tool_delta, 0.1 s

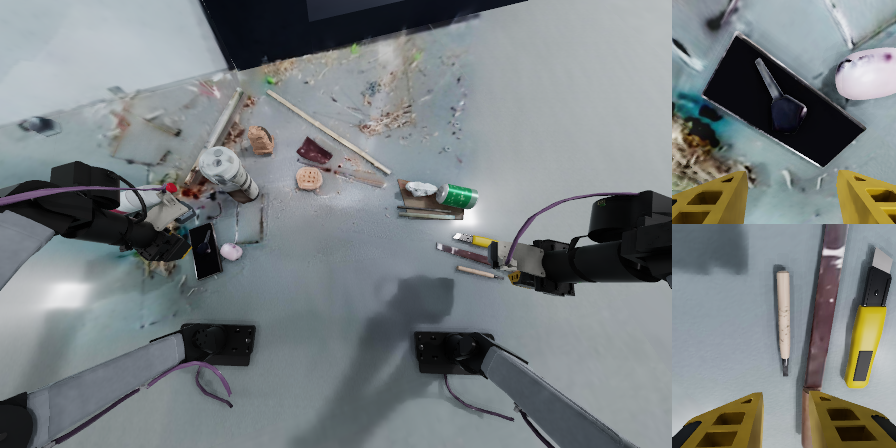R 395 448 21, -1 100 -2, 24 2 97, 21. L -410 460 89, 1 100 1, 85 -1 -52, 46. Camera 571, -2 96 28, 100 2 0

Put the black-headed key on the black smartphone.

done
